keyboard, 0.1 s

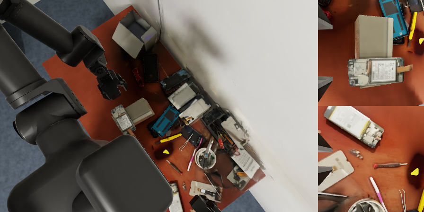R 184 919 -282, -20 96 20, 70 0 71, 23. L -192 860 201, 19 93 -32, -86 0 -52, 75. Camera 1048, 0 99 16, 100 0 0

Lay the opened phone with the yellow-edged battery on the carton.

L> a2 r3 w9 i1
